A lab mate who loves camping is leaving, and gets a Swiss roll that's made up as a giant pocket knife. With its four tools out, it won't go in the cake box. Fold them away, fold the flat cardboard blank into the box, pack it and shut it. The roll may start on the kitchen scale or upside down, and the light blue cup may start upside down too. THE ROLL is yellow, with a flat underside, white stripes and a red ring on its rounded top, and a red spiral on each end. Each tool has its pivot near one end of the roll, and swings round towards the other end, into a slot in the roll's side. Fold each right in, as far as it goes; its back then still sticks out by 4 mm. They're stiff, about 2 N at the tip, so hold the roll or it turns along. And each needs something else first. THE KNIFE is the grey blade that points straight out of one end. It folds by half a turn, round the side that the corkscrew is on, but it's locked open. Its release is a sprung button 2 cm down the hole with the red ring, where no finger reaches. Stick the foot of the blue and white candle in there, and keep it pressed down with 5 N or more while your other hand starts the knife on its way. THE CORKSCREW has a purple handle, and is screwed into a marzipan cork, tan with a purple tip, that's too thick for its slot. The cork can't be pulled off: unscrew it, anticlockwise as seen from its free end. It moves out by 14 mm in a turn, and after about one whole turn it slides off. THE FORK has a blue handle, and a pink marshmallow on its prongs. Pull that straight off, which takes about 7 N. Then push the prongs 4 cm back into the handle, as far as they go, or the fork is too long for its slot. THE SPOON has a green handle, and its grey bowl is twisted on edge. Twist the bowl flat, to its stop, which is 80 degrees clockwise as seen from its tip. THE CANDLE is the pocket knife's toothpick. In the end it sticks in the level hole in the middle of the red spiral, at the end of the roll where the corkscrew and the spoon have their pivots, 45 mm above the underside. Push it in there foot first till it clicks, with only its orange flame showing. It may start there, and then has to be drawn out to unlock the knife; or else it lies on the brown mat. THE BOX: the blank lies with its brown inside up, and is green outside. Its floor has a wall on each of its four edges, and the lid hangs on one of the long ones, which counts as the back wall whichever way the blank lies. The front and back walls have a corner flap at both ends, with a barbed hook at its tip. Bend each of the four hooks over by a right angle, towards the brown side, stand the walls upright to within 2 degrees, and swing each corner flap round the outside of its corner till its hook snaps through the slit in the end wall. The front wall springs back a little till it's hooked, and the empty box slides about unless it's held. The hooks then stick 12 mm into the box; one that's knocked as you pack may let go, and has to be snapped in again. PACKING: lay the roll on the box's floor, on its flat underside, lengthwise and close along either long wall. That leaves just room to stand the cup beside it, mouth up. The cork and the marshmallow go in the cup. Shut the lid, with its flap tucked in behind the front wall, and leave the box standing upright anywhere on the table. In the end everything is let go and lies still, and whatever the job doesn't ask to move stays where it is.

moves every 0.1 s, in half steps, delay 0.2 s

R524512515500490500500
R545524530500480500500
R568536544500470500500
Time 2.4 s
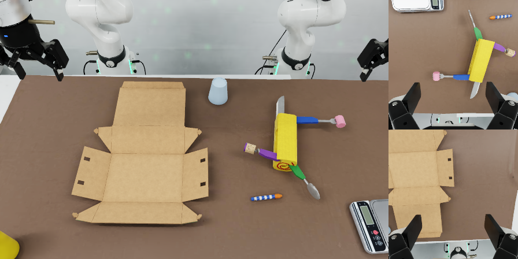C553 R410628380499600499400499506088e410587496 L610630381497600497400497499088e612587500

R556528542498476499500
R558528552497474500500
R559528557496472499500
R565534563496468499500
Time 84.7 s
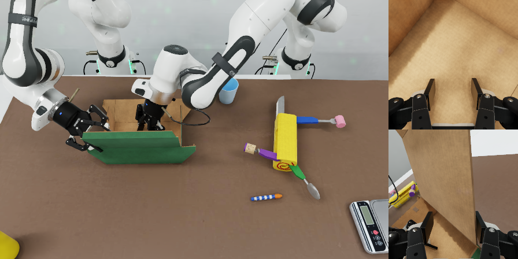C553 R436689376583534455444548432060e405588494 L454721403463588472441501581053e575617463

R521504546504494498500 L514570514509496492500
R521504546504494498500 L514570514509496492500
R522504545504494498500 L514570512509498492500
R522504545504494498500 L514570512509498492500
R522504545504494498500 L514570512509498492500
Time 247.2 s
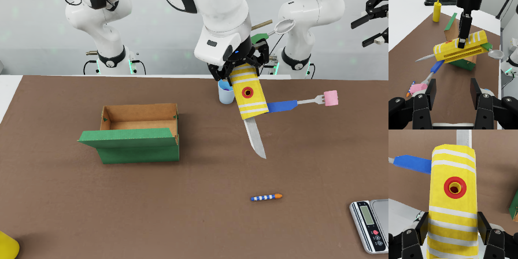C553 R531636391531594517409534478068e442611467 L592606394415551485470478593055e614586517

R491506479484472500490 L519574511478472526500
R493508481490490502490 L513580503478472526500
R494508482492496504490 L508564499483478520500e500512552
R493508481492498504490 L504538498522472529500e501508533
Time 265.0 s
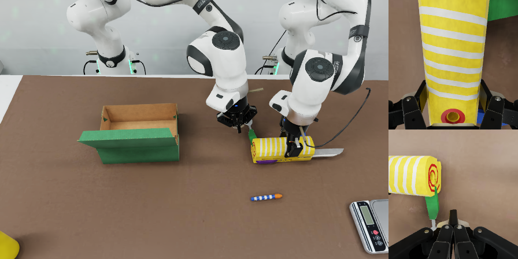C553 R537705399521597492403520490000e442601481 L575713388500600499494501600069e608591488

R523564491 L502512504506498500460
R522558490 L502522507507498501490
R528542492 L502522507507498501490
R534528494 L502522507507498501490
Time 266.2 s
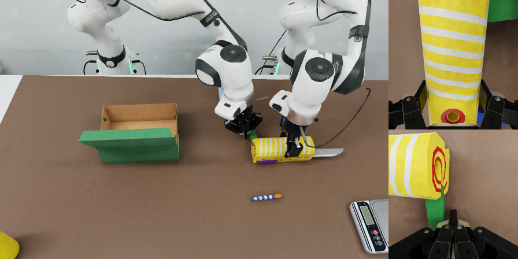C553 R545717402523597490403522490000e448606478 L575713388500600499494501600069e608591488

R583508491489498475500 L501522508507500501490
R584506484491498477500 L501522508507500501490
R579506475491498477500 L501522508507500501490
R577504468492498478500 L501522508507500501490
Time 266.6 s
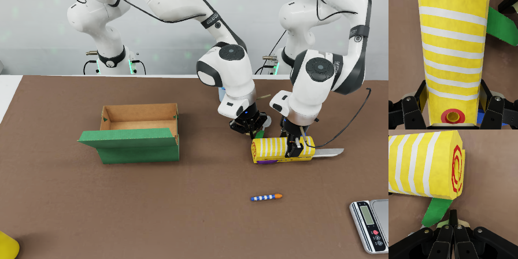C553 R551718402531594485405529488000e449607478 L576713388500600499494501600069e608591488

R565504469495500481500 L501522508507500501490
R562502461494498482500 L501522508507500501490
R557498454494498482500 L501522508507500501490
R555496450494498482500 L499522507507500501490
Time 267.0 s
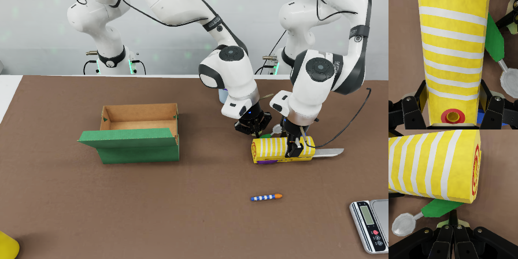C553 R556719402536592482407534486000e450609477 L576713388500600499494501600069e608591488

R548496452496498483500 L499522507507500501490
R544494448496500483500 L498522509507500501490
R539494444496500486500 L498522509507500501490
R535492446496500486500 L498522509507500501490
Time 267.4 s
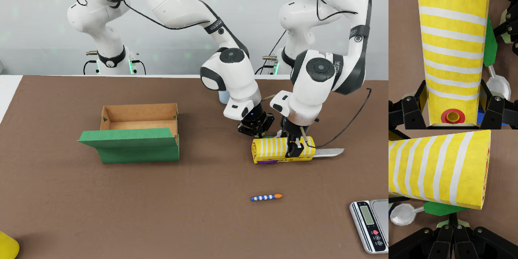C553 R559719401538590481408536485000e451610476 L576713388500600499493501600069e608591488

R533492442496500486500 L498522509507500501490
R530492439494502485500 L497522510507502501490
R529492441496502486500 L497522510507502501490
R528492442495502488500 L497522510507502501490
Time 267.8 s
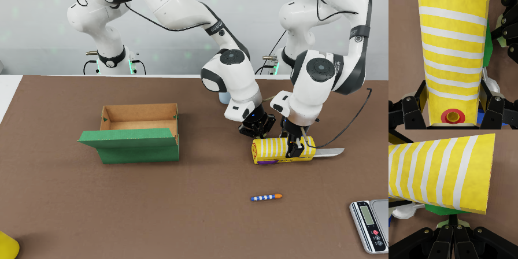C553 R560720400540590480408537484000e452611475 L576713387500600499492501600069e608591488

R525492445496502489500 L497522510507502501490
R524492447496500489500 L497522510507502501490
R522492448496500489500 L497522510507502501490
R522492448496500489500 L497522510507502501490
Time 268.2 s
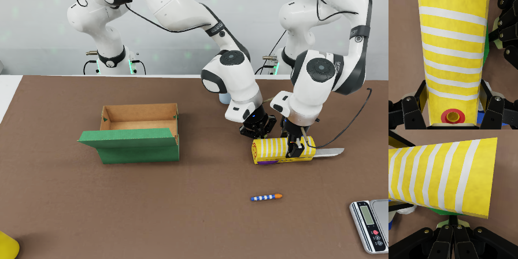C553 R561720399540589479409538484000e452612474 L576713387500600499492501600069e608591488

R524492450496502489500 L497522510507504501490
R524492450496502489500 L497522510507504501490
R523492451496502489500 L497522510507504501490
R523492451496502489500 L497522510507504501490
R523492451496502489500 L497522510507504501490
R524490444496502489500 L497528510507504501490
R524490444496502489500 L497528510507504501490
R524490444496502489500 L497528510507504501490
R522490446496502489500 L497528510507504501490
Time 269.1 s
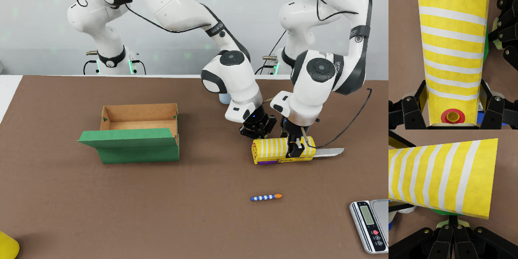C553 R561720399540589479409538484000e452612474 L576713387499600499492501600069e609591488

R521490447498502490500 L497528510507504501490
R521490447498502490500 L497528510507504501490
R521490447498502490500 L497528510507504501490
R522490448498502490500 L497528510507504501490
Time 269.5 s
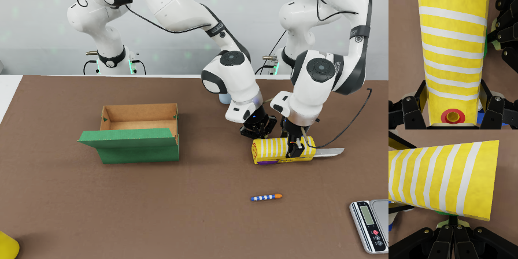C553 R561720398541589479409538484000e452612474 L576713387499600499492501600069e609591488

R521490450498502490500 L497528510507504501490
R520490449498502490500 L498528512507504501490
R521490450498502490500 L497528510507504501490
R521490450498502490500 L497528510507504501490
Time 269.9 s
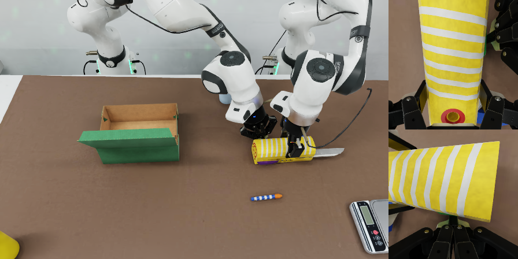C553 R561720398541589479409538484000e453612474 L576713387499600499492501600069e609591488

R520490470499500492500 L496518507503502500490
R520490488501500493500 L497508503500500500490
R519488508504498493500 L497508503
R518488528505498494500 L497508503
R502464535507498495500 L497508503
R482440537505498497500 L497508503
R475444526505500497500 L497508503
R459432523505502497500 L499508504
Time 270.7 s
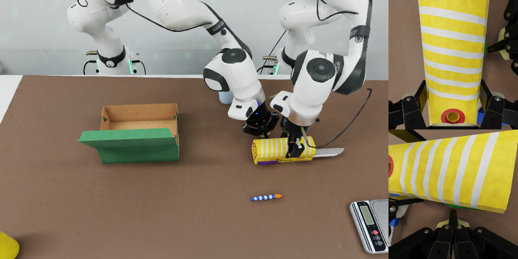C553 R564718401542588480410539482000e452611475 L576713387499600499492501600069e609591488

R454426521507502498500 L497508503
R459442518507502498500 L497508503
R444448513507502498500 L497486503
R431454510508500496500 L497464503
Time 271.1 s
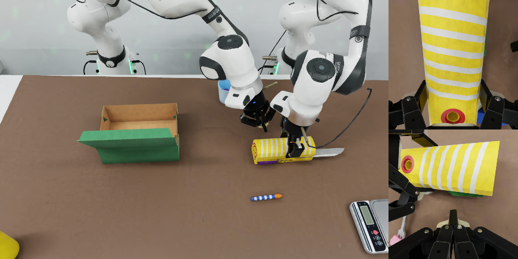C553 R560708404542588479410539482000e447605479 L576713387499600499492501600069e609591488

R427462506507500498500 L497452503
R414462503505498497500 L497434503
R409460502505498497500 L497414503
R410462505505498497500 L496400502
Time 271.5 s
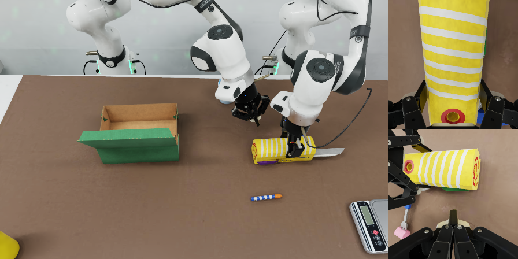C553 R552701404542588480409539484000e441599484 L576713388500600499492501600069e608591488

R414430522504506483514 L489384501502484504490
R422398539503514469513 L480378502505470509490
R425372552502520457526 L474374499507458511490
R419358560497524453515 L470374498508452512490
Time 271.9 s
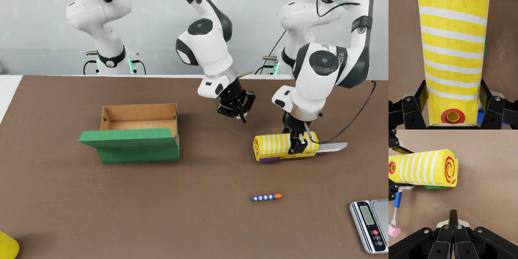C553 R540694404545587481411543486006e433593490 L576705387500600500488500599069e608590491

R414356561496524452525 L467376496507448514490
R413356560496526452518 L466376497508448515490
R416358557499524452521 L466378497508448515490
R420358555500524450511 L464376499511448515490
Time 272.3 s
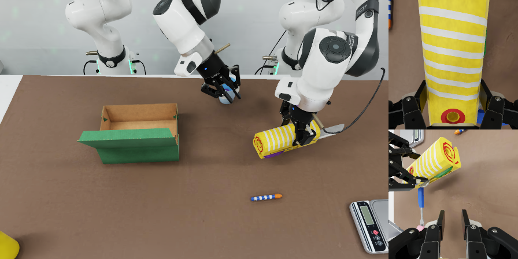C553 R531674411562574475423564497032e422587508 L574693387496600503464495593069e607589494

R425358558503520447517 L463376500511448515490
R429358560504516446509 L463374500511448515490
R429356563504514446515 L462374502513450516490
R430354564505514444508 L462376502513450516490
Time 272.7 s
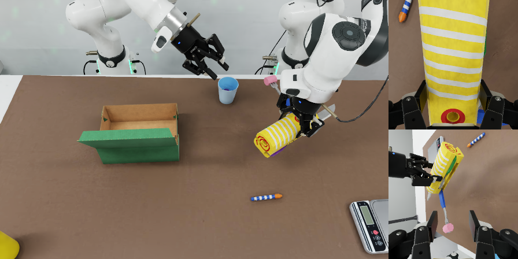C553 R519654417574558466441580507052e409586528 L570681385491599506440489579069e607589495

R462382549501510452510 L462376502514450514490
R493410533501508459500 L460376501514450514490
R511450517499504473500 L466402500511466515490
R532482496499502486500 L466408500511470515490
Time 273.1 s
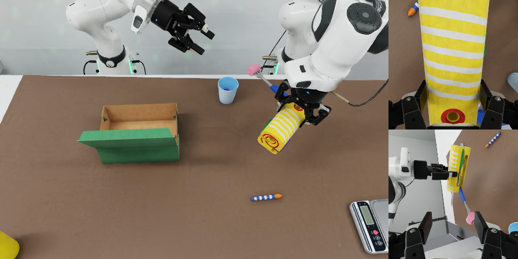C553 R510634424584538461464592513064e396590542 L567668385486599509421483559069e607589495

R541500482498500493500 L467416499511472515490
R549506476 L467418499513472516490
R547502475 L470430498510480513490
R542496475 L472434500508484515490
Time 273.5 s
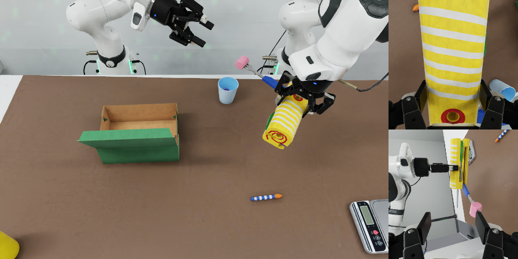C553 R511632427586532461471595514066e394591544 L565659385482598510412480543069e607589494

R533490476 L470438501507486514490
R525486479 L472438502507488514490
R523484482 L472438502507488514490
R519488484 L472440505507490514490
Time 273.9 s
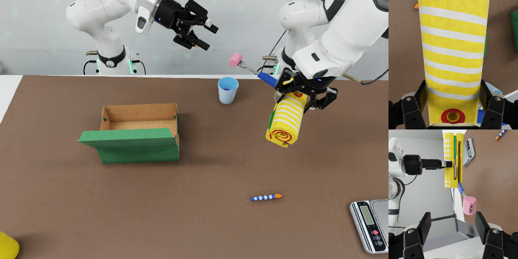C553 R514633426586533461471595514066e396589541 L564655384480597511408477533069e608589493

R516492487 L472440505507490514490
R513494488 L473442504507490514490
R513494488 L473444504505494512490
R513492488 L475450505505498512490
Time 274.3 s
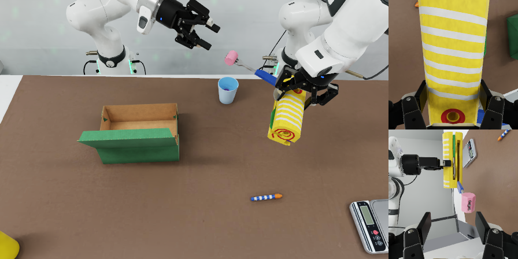C553 R515632425586532461471595514066e397589541 L563652384478597511406476526069e608589492

R513492488 L476456506504500511490
R513492488 L476460506504502511490
R513494488 L476460506503502513490
R513494488 L476460506503504513490
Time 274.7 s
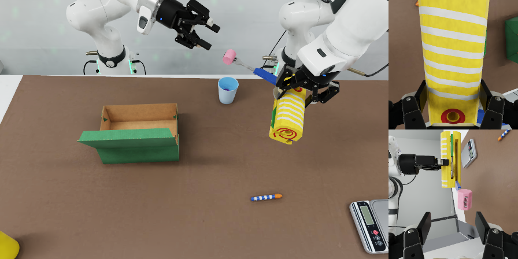C553 R515632425586532461471595514066e397589540 L563650383477597511406475523069e608590491

R512496489 L476460506501504511490
R511496491 L476460506501504511490
R508496491 L478460508501504511490
R506496492 L478460508501504511490
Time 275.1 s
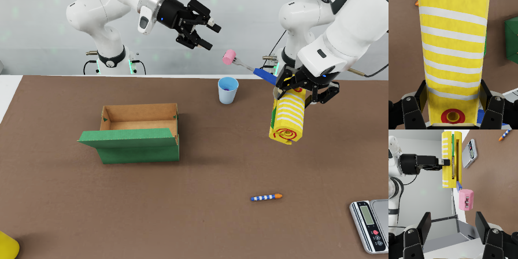C553 R516632424586531461472595513066e398589540 L563650383477597512406475522069e608590491

R502498494 L478460508501504511490
R501498496 L478460508501504511490
R500498497 L478460508501504511490
R500498497 L482464506501504508490
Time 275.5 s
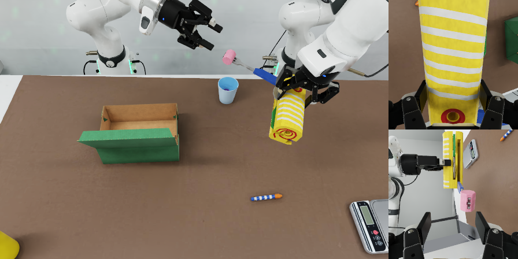C553 R517632424586531460472595513066e398588539 L563650383477597512406475522069e608590491

R500498497 L489474504500504506490
R498498496 L493488502
R498498496 L496496502
R498500496
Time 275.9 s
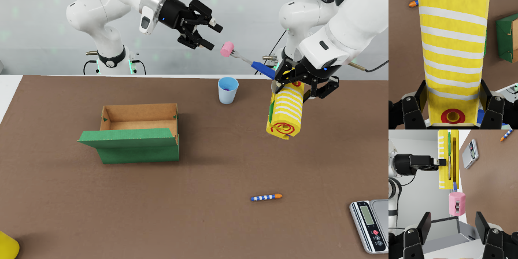C553 R517632424586531460472595513066e398588539 L560645384474596512407471523069e608590491

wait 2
R511508491
R521514484
R532520477
R540524471500500500500
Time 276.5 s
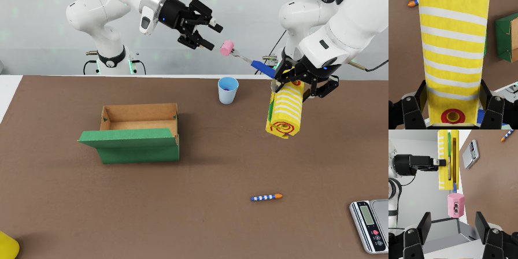C553 R517632424586530460473595513066e399588539 L560645384473595512407471523069e608590491

R543526468500500497500
R543526468
R529518475
R517508483
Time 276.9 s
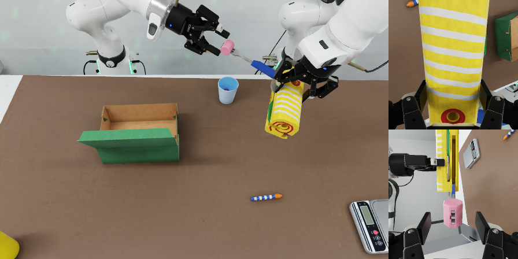C553 R522635421587529460473596513066e403587534 L560645384473595513407470524069e608590491

R508498491
R503492497
R499492502498498499460
R497496503500498500460
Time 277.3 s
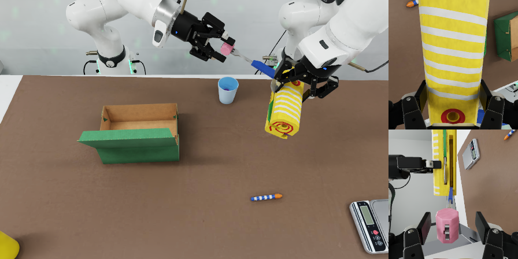C553 R525637418587529460474596513066e407586530 L560645384473595513408470524069e608590491

R497498503500498500460
R497498503500498500460
R497500503500498500467
R496502505500498500472
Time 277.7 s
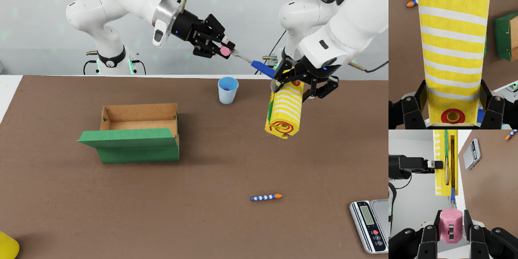C553 R526637418587529460474596513031e407586530 L560645384473595513408470524069e608590491

R496502505500498500472
R496502505500498500472
R496502505
R496502505
R496502505
R496502505
R496502505
R496502505
R496502505
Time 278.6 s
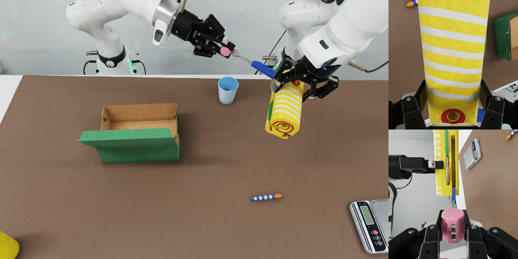C553 R526637418587529460474596513028e407586530 L560645384473595513408470524069e608590491

R496502505
R483498511 L505502497
R470494517 L512504495
R457488524 L516506493
R444484529 L525508489
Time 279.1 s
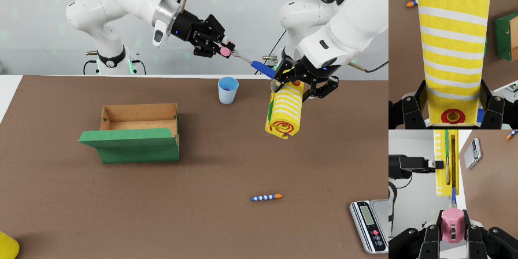C553 R526637418587529460474596512028e407586530 L560645384473595513408470524069e608590491

R433482533 L533512486
R431480536 L537512484
R438480537 L533512486
R448482534 L529510488
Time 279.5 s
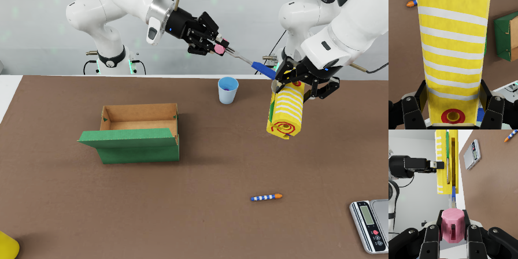C553 R520635419587529460474596511028e404587534 L561645384472595513408470523069e608590491

R459484531 L522510490
R472486524 L518508491
R478488520 L518506491
R479488519 L518506491
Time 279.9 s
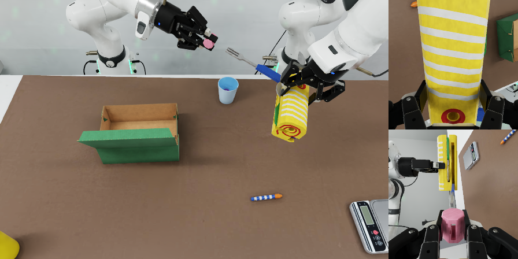C553 R513633422587529460474596511028e399589540 L564646383472595513408469523069e609590490

R479488519 L521506491
R476486519 L521506491
R476484519 L521506491
R479484519 L518506491
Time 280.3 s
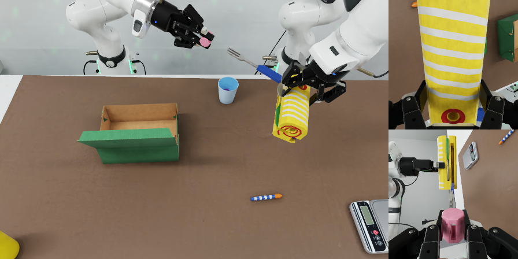C553 R511633424587529460473596511028e397590543 L565647382471595513408469523069e609590490

R484486516 L516506493
R488488514 L514506493
R493490512 L514506493
R494490510 L514506493
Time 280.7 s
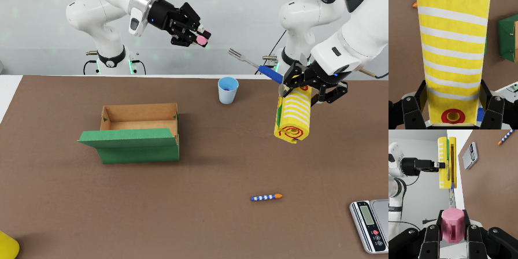C553 R509632425587529460473596511028e395591545 L565647382471595513408469523069e609590490

R495490509 L514506493
R495490509 L514504493
R495490509 L509504495
R495490509 L505502497
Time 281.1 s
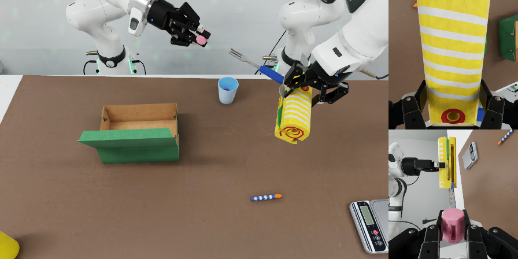C553 R509632425587529460473596511028e395591545 L566647382471595513408469523069e610590489

R495490509 L503502497
R495490509
R497492510
R498496509
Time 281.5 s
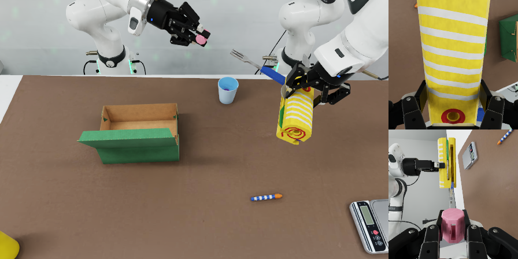C553 R509632425587529460473596512028e395591545 L567647381471595513408469523069e610590489

R500498506
hold
hold
hold
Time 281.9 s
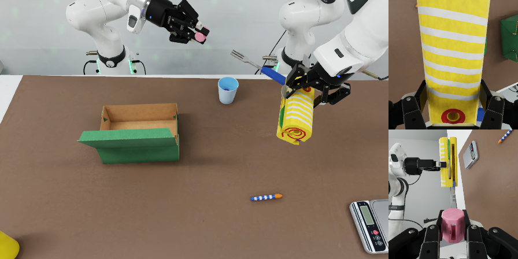C553 R508631426587529460474596512028e394592546 L567647381472595513408470524069e610590489

hold
hold
hold
hold
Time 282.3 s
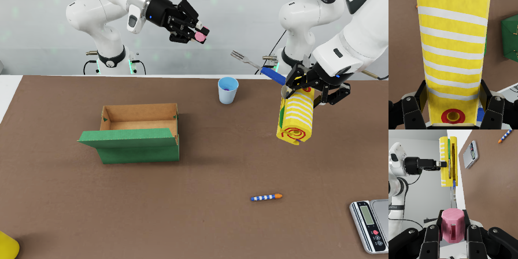C553 R508631426587529461474596512028e394592546 L567647381473595513408470524069e610590489

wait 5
R511524509501498517490
R520546520503494534490
R531564529505492546490
R540572531506492552490
R542576528505492554490
R539580519505492554490
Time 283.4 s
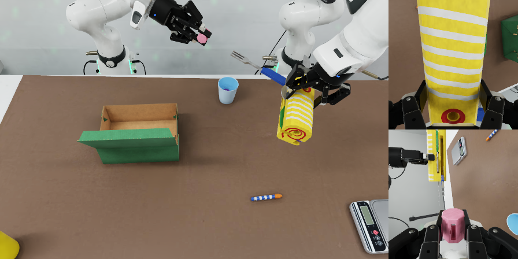C553 R510636430583543465458590512028e394592547 L567647381473595513408470524069e610590489

R538580517507490553490
R538574514509488552490
R542570512512486552490
R545568512513486550490
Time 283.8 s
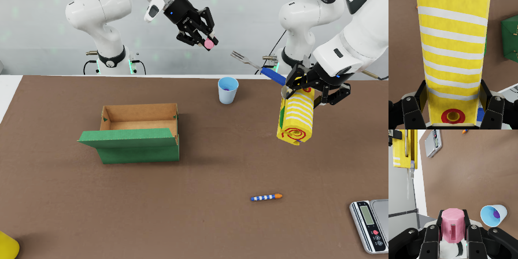C553 R515648437569566470434574511028e401591548 L567647381473595513408470524069e610590489

R549568513514484551490
R551568514516484550490
R552568515518482550490
R554566517520482548490
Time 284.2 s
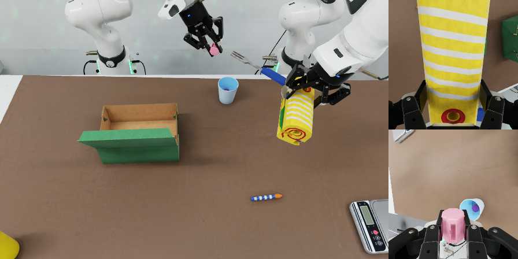C553 R518659442549584477415552508028e410590546 L567647381473595513408470524069e610590489

R554566517521480546490
R555564518524480546490
R557568519525480545490
R560568519526480543490
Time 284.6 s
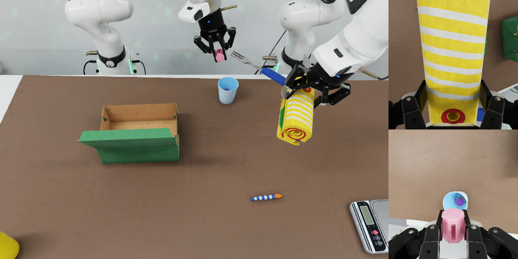C553 R522670447526596485404526502028e418588536 L567647381473595513408470524069e610590489

R553548511522486529490
R547546506521490515490
R537540500519494508490
R524540499515496507490
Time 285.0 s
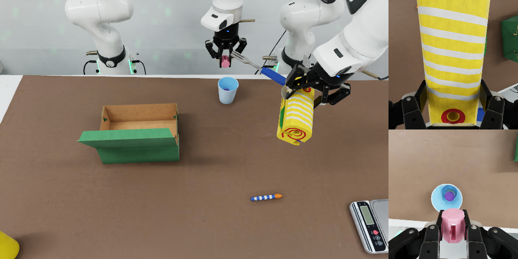C553 R527680451504600493400504495028e425586518 L567647381473595513408470524069e610590489

R520530501512496505490
R519524503509498502490
R519518503508498499490
R517516501507500498490
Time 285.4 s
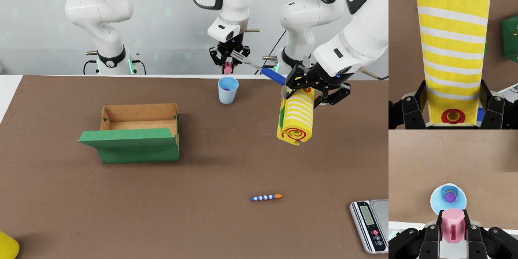C553 R529687451499600497400499493028e428587508 L567647381473595513407470524069e610590489

R518516500507500498490
R518520500505500497490
R520522501507500495490
R519524503507498495490
